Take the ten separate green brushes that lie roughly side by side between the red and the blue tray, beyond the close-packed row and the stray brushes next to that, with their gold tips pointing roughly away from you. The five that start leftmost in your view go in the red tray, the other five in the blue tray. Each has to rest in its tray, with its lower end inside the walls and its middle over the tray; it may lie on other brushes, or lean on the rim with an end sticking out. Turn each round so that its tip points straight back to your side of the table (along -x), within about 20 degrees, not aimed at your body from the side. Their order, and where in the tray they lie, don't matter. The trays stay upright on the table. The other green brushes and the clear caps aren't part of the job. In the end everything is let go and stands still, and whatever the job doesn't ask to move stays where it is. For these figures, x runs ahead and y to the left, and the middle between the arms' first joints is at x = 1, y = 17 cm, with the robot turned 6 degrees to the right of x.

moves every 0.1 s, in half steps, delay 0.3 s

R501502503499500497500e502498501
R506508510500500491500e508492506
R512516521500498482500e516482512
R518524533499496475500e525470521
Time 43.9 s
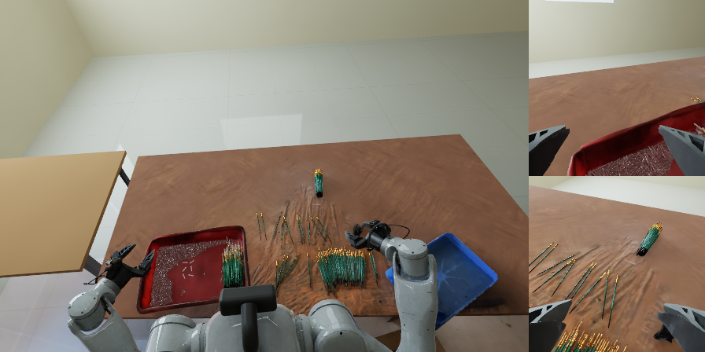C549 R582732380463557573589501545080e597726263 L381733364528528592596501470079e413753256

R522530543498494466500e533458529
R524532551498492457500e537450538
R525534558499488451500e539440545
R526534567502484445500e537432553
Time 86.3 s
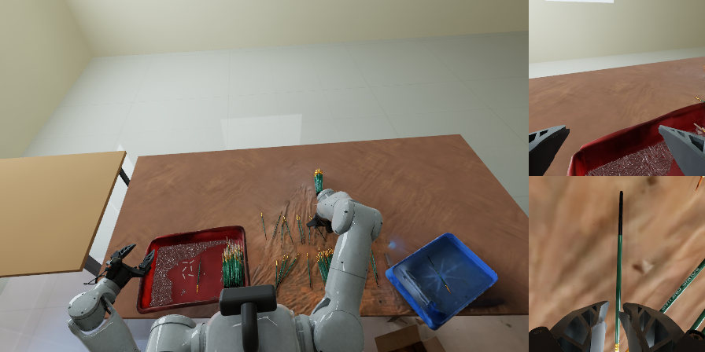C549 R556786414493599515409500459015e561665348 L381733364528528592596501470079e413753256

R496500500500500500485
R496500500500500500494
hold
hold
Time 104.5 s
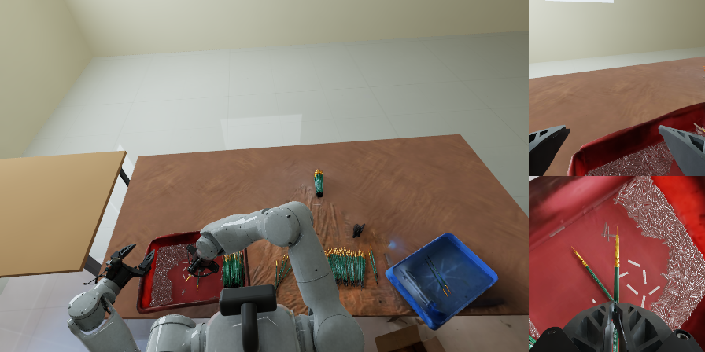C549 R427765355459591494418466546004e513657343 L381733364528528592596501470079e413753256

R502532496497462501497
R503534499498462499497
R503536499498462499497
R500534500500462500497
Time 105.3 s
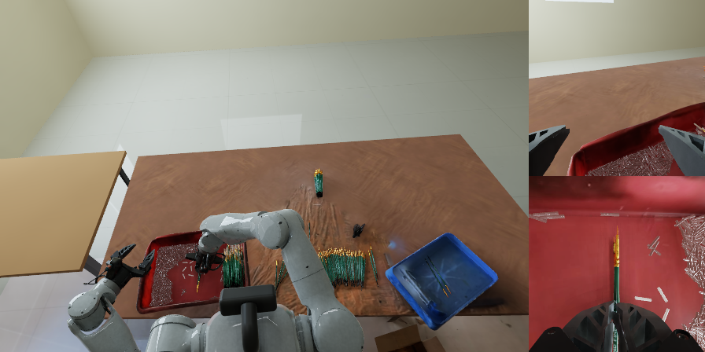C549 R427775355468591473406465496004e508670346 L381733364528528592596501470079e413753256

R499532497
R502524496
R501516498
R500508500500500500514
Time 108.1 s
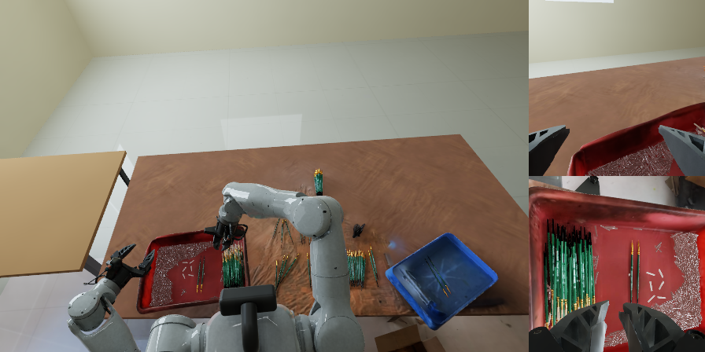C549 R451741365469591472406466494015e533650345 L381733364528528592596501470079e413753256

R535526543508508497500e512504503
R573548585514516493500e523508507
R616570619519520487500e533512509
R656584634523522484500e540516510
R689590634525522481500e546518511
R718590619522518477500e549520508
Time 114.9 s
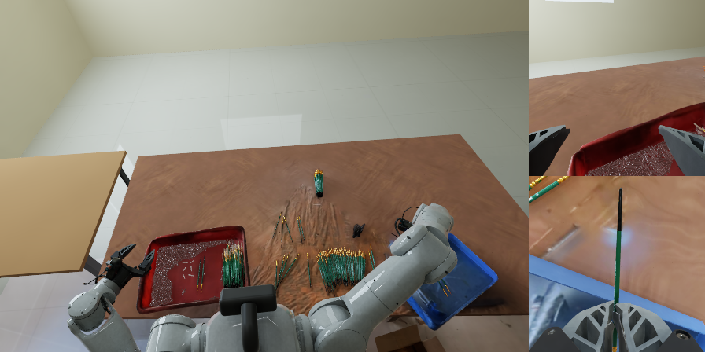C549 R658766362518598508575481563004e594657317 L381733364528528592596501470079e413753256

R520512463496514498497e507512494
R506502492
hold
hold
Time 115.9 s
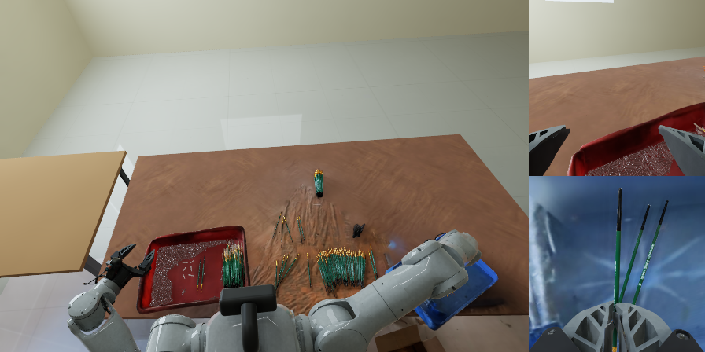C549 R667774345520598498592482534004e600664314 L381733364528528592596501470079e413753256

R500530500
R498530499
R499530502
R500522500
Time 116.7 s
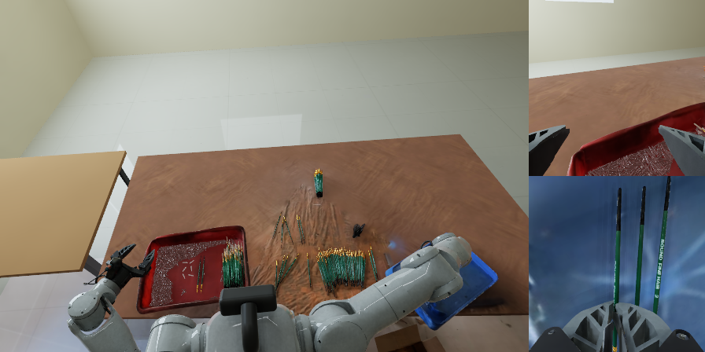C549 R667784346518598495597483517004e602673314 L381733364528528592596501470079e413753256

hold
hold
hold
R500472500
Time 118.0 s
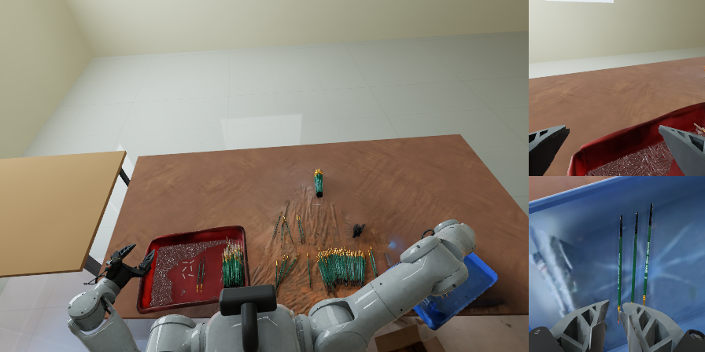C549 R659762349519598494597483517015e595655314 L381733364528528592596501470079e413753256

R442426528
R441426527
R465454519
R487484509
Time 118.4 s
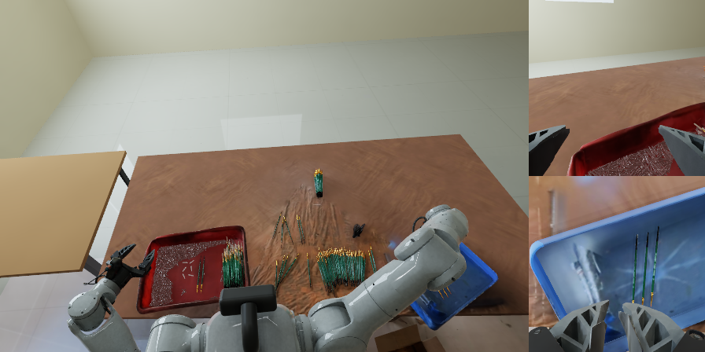C549 R648748354519598494597483517015e588644313 L381733364528528592596501470079e413753256

hold
hold
hold
hold
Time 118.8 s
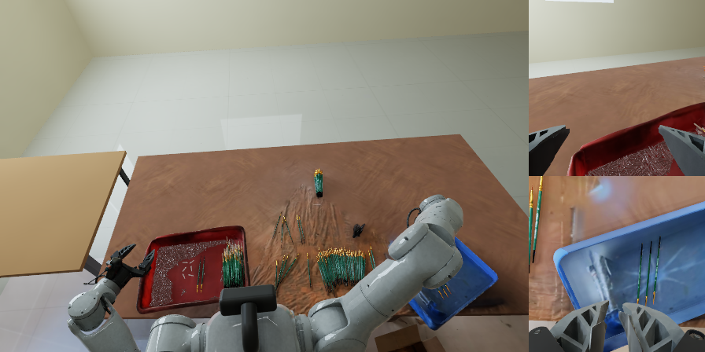C549 R643742357519598495597482518015e583639312 L381733364528528592596501470079e413753256

R497500507e498500504
R492502527505496498500e496502509
R483504559511490496500e492502516
R470508587514486493500e489504523
R455512614519482493500e485508531
R437514634525480494500e482510538
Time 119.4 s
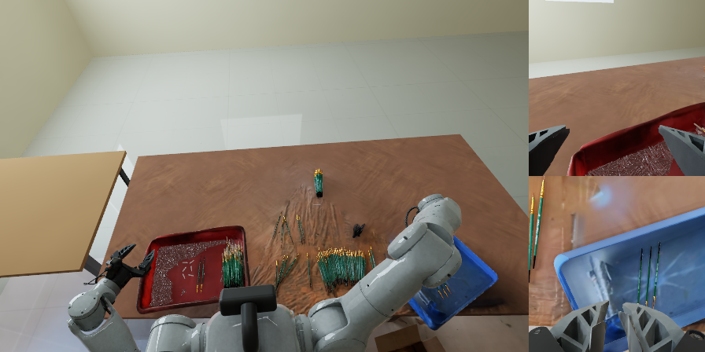C549 R642742362520598499596481519015e583640314 L381733364528528592596501470079e413753256

R419518648529480496500e478512543
R397522657529480498500e475516548
R376524660533482500500e473522552
R357526658534484503500e471524553
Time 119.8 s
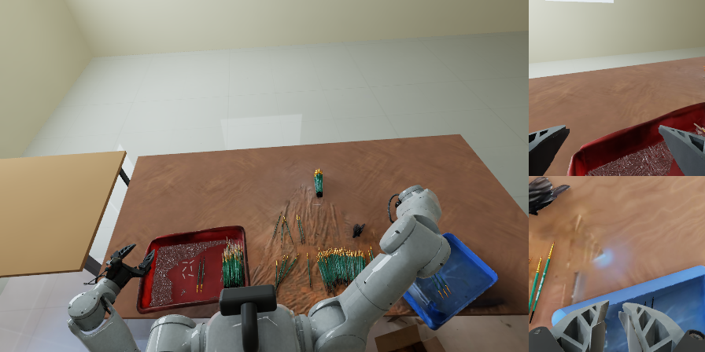C549 R631745388523595519592472526015e579641320 L381733364528528592596501470079e413753256

R338530647534488507500e468530553
R325534632532494511500e467534555
R315538611531500515500e465540554
R310544589527504517500e466544553
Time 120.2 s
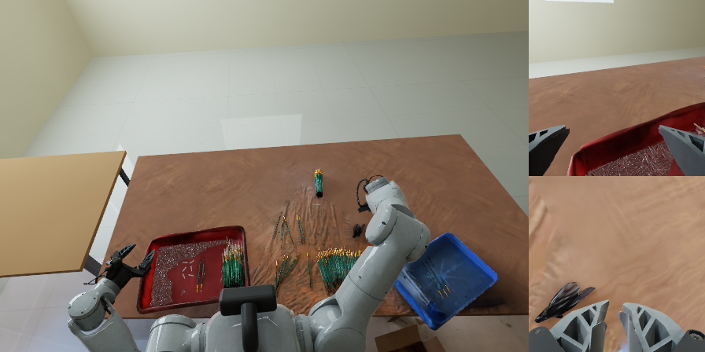C549 R600749424519586548591466525015e573647331 L381733364528528592596501470079e413753256

R314548560521510521500e465548550
R322552535513516524500e467550546
R330556513508520526500e467552542
R341560491501524525500e468554540
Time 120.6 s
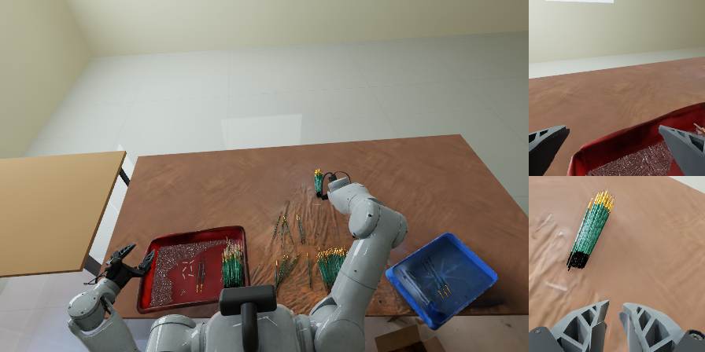C549 R565756441513577563596474512015e567655341 L381733364528528592596501470079e413753256

R353562468494526522500e469554534
R367562450490526522500e470552530
R379558438485526522500e473548525
R396554431481526517500e477546520
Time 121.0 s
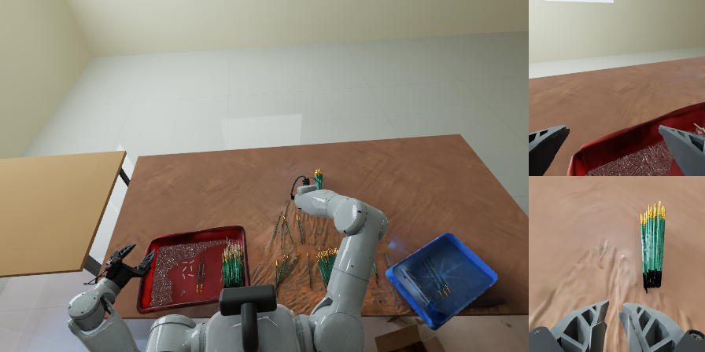C549 R539765440513577562599488495015e562663347 L381733364528528592596501470079e413753256

R407546430480522515500e479542517
R422538432481518511500e482536514
R440528440484514510500e487528509
R453522454488510507500e490522506
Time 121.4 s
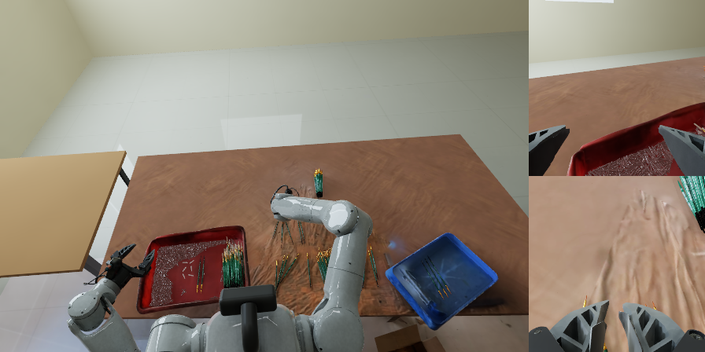C549 R517776425514586548597498475015e557672352 L381733364528528592596501470079e413753256

R473512472492506503500e494514504
R486506487e495508502
R495502497
R498502499
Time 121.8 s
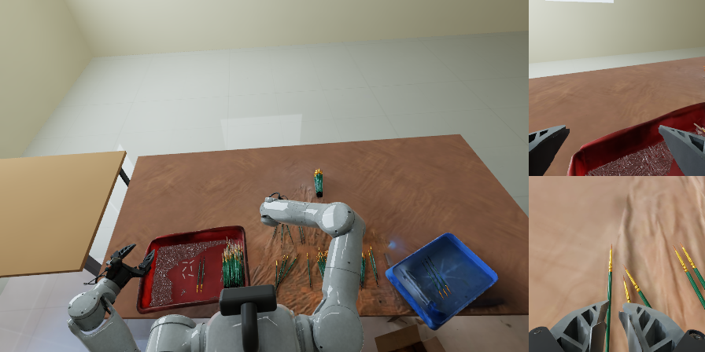C549 R510779418514590541595500469015e555676353 L381733364528528592596501470079e413753256

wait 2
R499510506
R500516513
R501520512
R502520510e501526503
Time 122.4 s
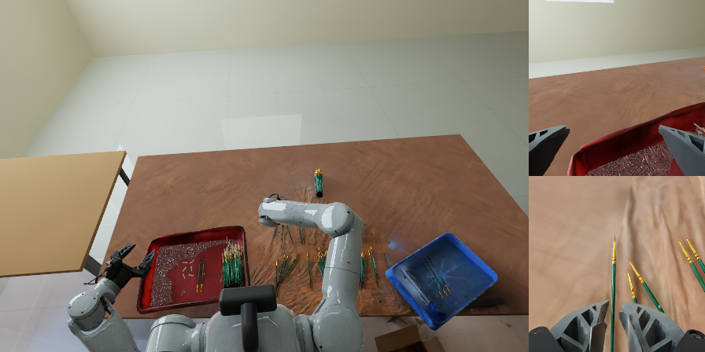C549 R509779418513590540595500468015e554677353 L381733364528528592596501470079e413753256

R501520507e504526502
R499522502
R502518501
R500516500
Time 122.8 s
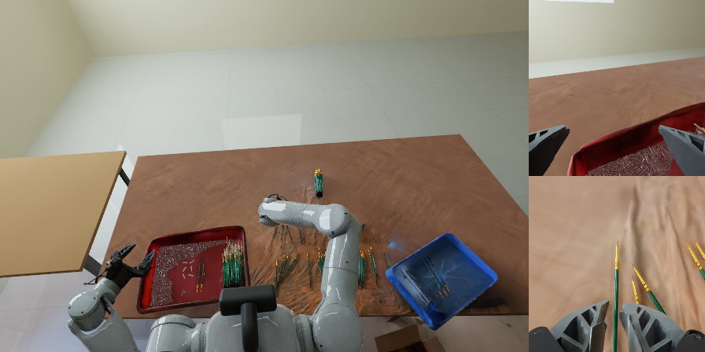C549 R509783420513590541595500469015e553681354 L381733364528528592596501470079e413753256

R499510502
R500508500
R502506501
R502506501
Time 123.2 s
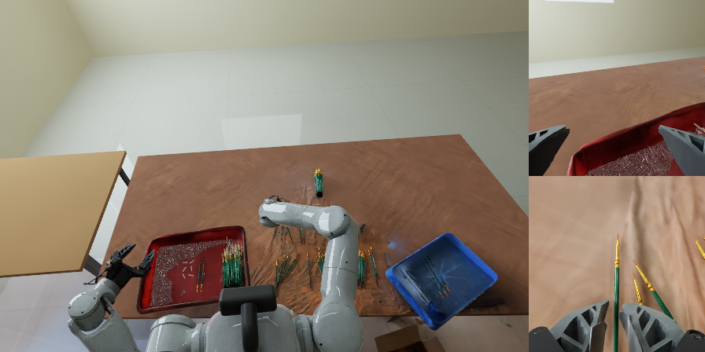C549 R509786420513591540595500468015e553683354 L381733364528528592596501470079e413753256

R501504503500500500485
R500504500500500500485
R501504498500498500494
hold
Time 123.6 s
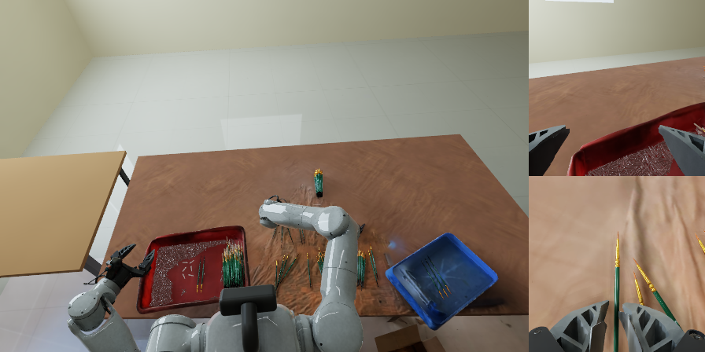C549 R509786420513590540595500468006e553684354 L381733364528528592596501470079e413753256

hold
hold
R503480499
R503456499
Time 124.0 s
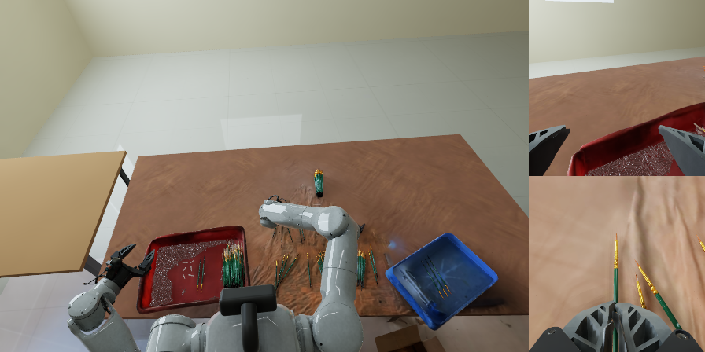C549 R509786420513591540595500469004e554682354 L381733364528528592596501470079e413753256

R500438504500484500497
R497434507502468501497
R499434506504462502497
R503434504502460501497
R502434505503460499497
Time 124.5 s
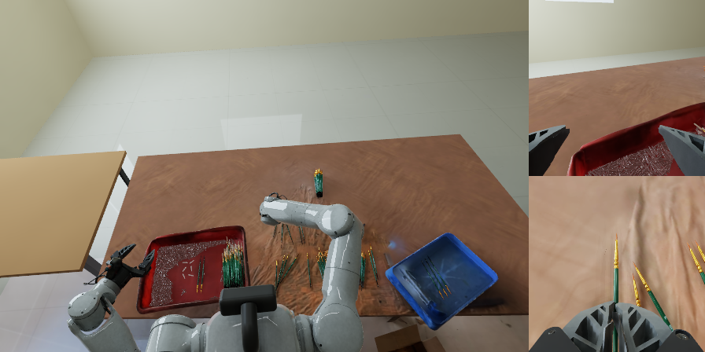C549 R509778420508591541598500480004e557678353 L381733364528528592596501470079e413753256

R503434508503462499497
R502436505502462501497
R502436505502462501497
R503436504502462501497
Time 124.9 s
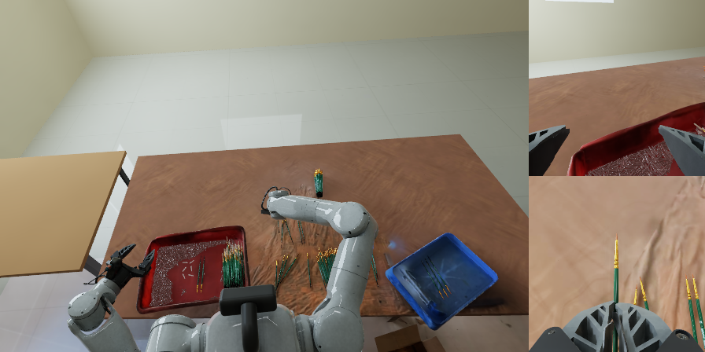C549 R508766419496591541600500510004e564670349 L381733364528528592596501470079e413753256

R503434504502462501497
R504458506502478501497
R501480507
R501494503
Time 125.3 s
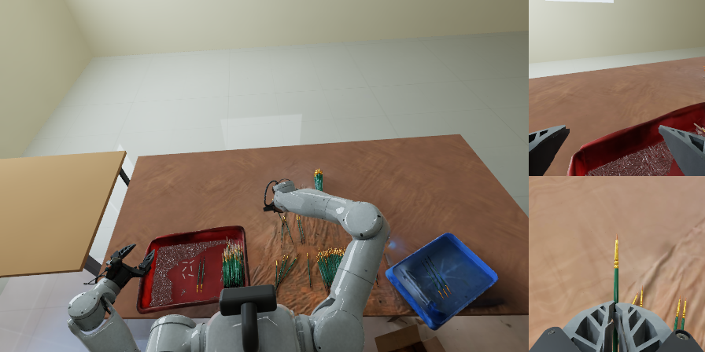C549 R509755419484591538592500538004e569665345 L381733364528528592596501470079e413753256

R499496502
R501496503
R499496502
R499496502
R499496502
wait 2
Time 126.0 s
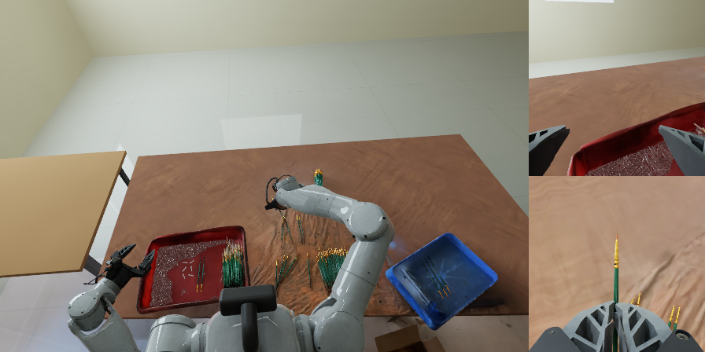C549 R509753420483591538592500540004e570664344 L381733364528528592596501470079e413753256

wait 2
R489496499503496499497e497498501
R458488500507484499497e484492506
R412478494514468498497e464484510
R369468482521452497497e445476514
R337464461525438494497e431470514
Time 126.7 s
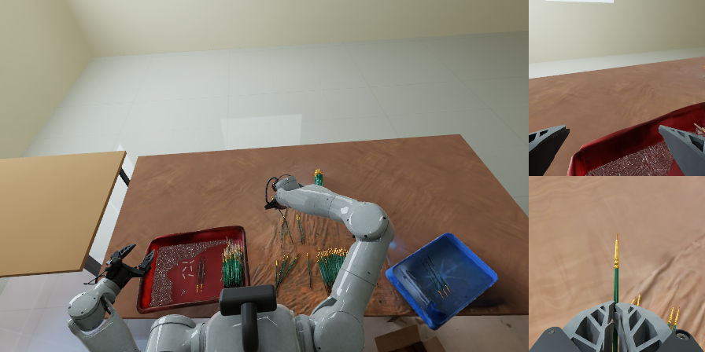C549 R504751420481589541588498547004e567662345 L381733364528528592596501470079e413753256

R319468434524428491497e419468512
R308476405522418491497e408468507
R313488376521412488497e404468501
R331504352521410483497e402470496
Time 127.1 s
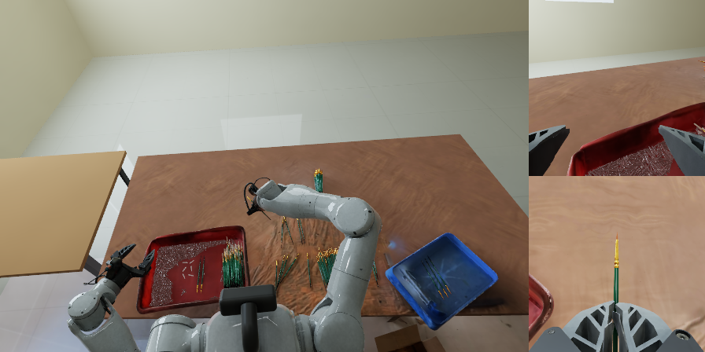C549 R476745414467584544564486575004e556658346 L381733364528528592596501470079e413753256

R359520336518412482497e403474490
R393532334514418480497e410478484
R427538346510426478497e420484482
R452540367508438479497e433488482
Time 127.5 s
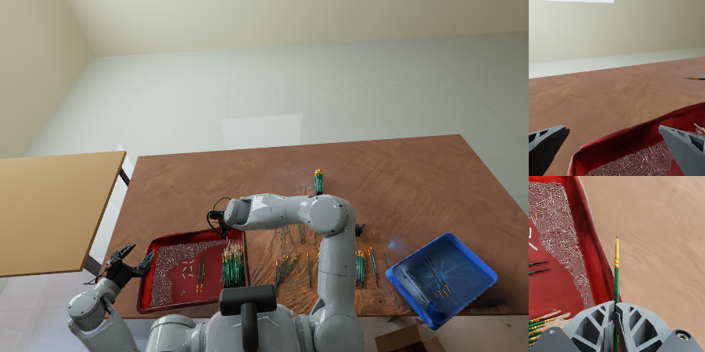C549 R442745386452582530506469595004e538652346 L381733364528528592596501470079e413753256

R475534399506454483497e450494485
R487522439504472491497e469496490
R494510475502490496497e487498494
R501504494
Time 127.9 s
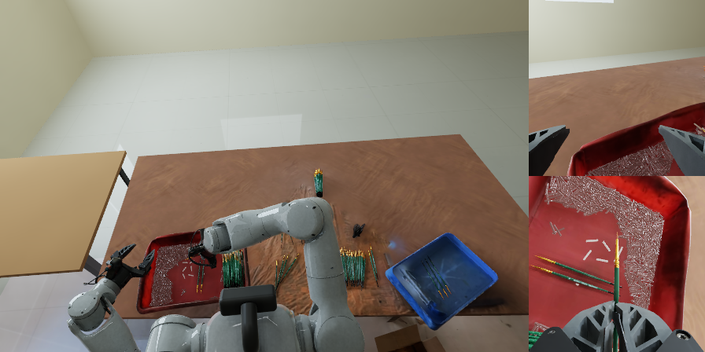C549 R431752360454588514460466585004e526650343 L381733364528528592596501470079e413753256

hold
hold
hold
R499512497500482500497
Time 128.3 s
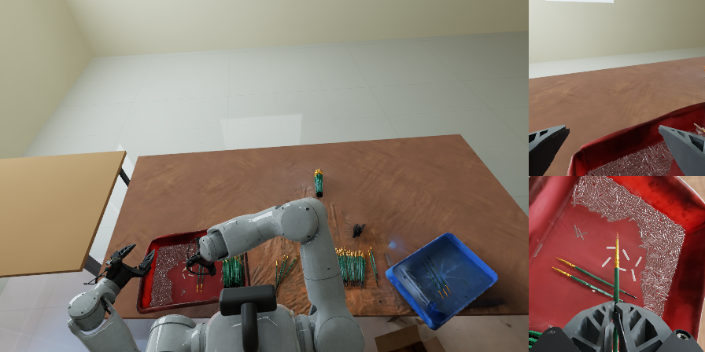C549 R430753356454588511454466582004e523650343 L381733364528528592596501470079e413753256

R499524497500466500497
R504534502498462499497
R504534502498462499497
R504534502500462500497
R504534502501462498497
R504536502499462497497
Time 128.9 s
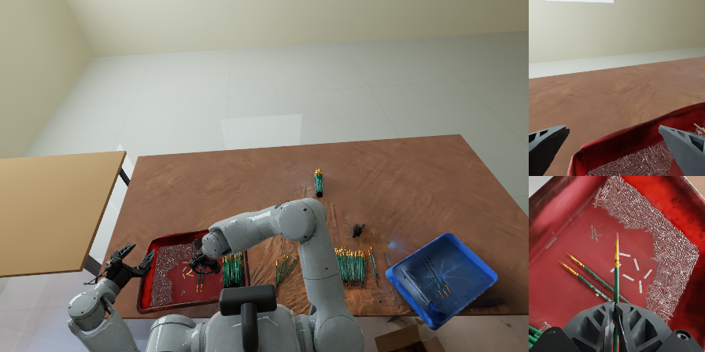C549 R430757356453588499435466568004e521652344 L381733364528528592596501470079e413753256

R501534503498462499497
R502534501500462500497
R502534501500462500497
R503534499500460500497
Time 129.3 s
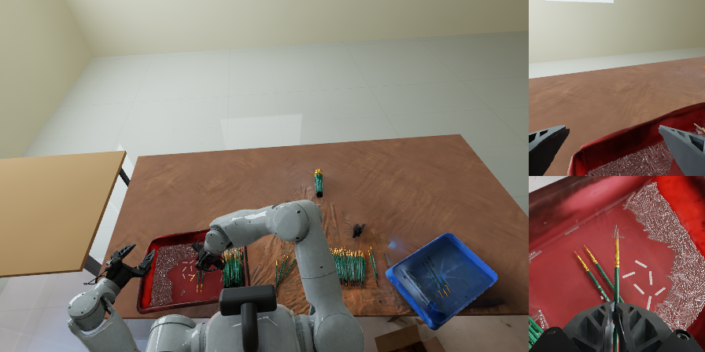C549 R430763356455588486418466546004e519657345 L381733364528528592596501470079e413753256

R502534501501462498497
R500536500499462497497
R500534500498460499497e478556509
R500536500500460500497e479556508
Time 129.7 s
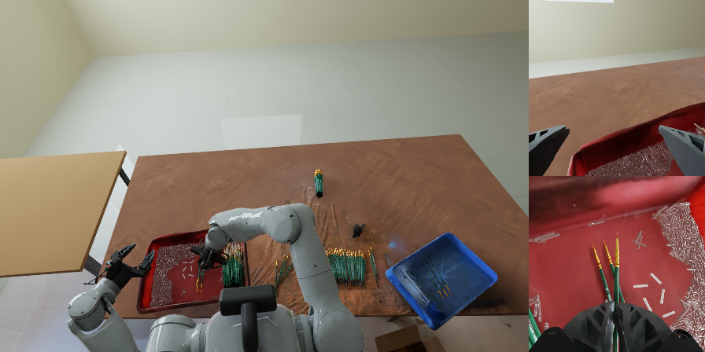C549 R431769355461588474408466521004e515665347 L381733364528528592596501470079e413753256

R496534498499462502497
R497534496498478499497
R500534500
R502534496
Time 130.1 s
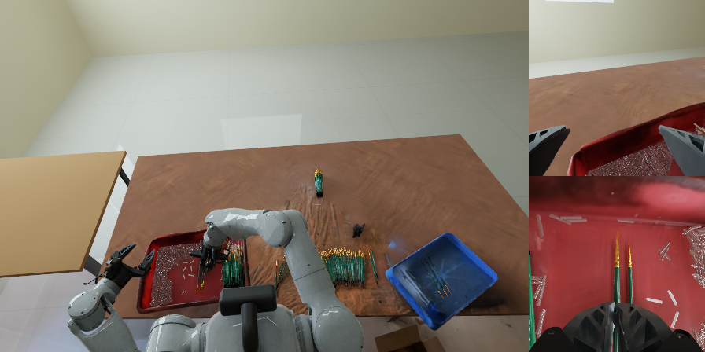C549 R431775355470588464406465493004e510673348 L381733364528528592596501470079e413753256

R501534498
R501524498
R501516498
R501508498500500500514
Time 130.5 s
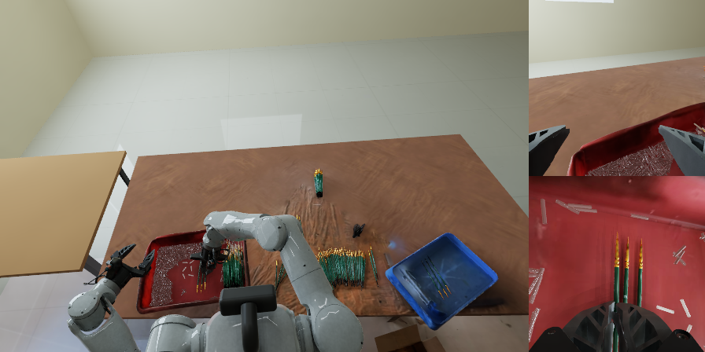C549 R431781356472588463406466491004e508679348 L381733364528528592596501470079e413753256

R501504498500500500513
R501502498500500500510
hold
hold
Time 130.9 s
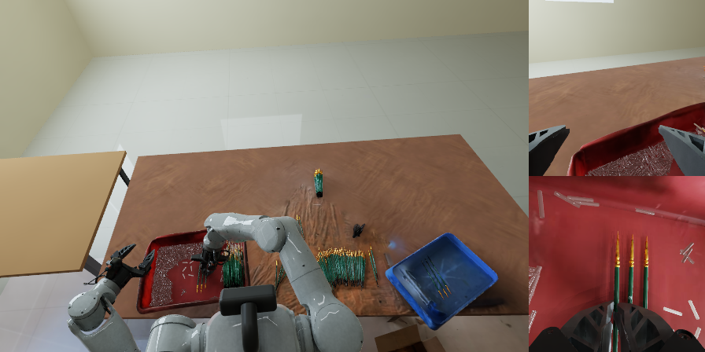C549 R431783356471588463406466491014e507681348 L381733364528528592596501470079e413753256

hold
R503474499
R503446499
R506426510
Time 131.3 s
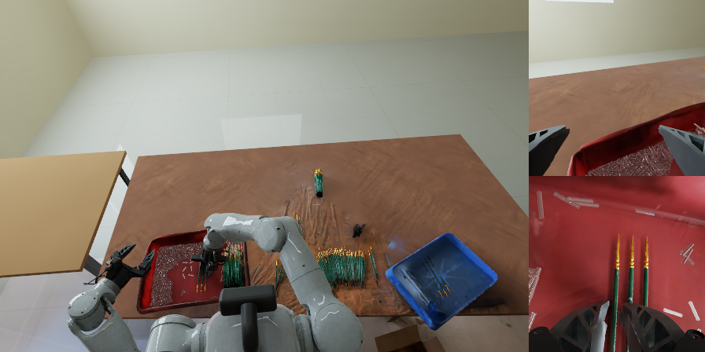C549 R431783355471588463406466491015e508679348 L381733364528528592596501470079e413753256

R516424514
R528426520
R538426522
R546426529e559456506
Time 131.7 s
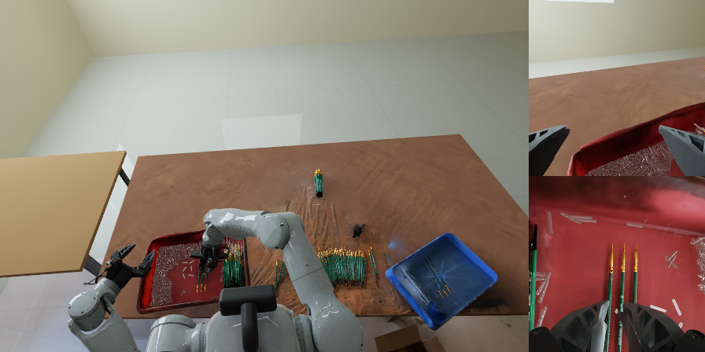C549 R433771356472588463406466491015e511672348 L381733364528528592596501470079e413753256

R552424531e564462506
R552424531
R553424529
R552426531
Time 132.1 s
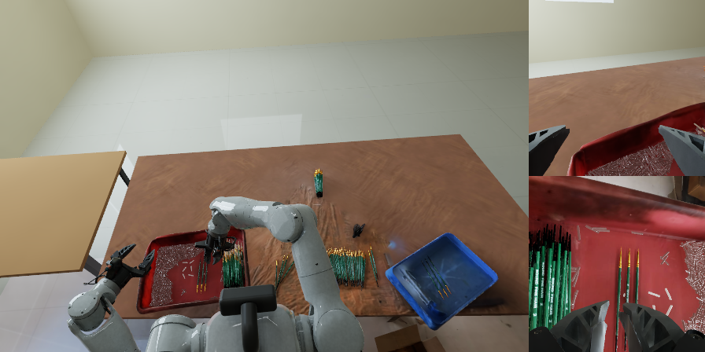C549 R442757361472589463406467491015e520663348 L381733364528528592596501470079e413753256

R552426531e561478498
R531454519e543492503
R505480504
R497498496
